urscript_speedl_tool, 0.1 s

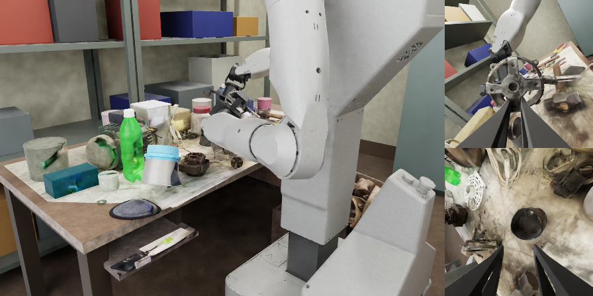R -18 365 1431, -41 81 -42, 4 47 88, 45. L 34 287 1288, 29 -10 95, 76 63 -17, 15. Camera 463, 0 32 95, 100 0 0

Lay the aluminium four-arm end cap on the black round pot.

speedl(in_tool([-0.055, -0.050, -0.052, 0.66, 0.09, 0.27]), a=5) # right
rq_move(125) # right
speedl(in_tool([0.000, 0.000, 0.000, 0.00, 0.00, 0.00]), a=5) # left
rq_move(255) # left
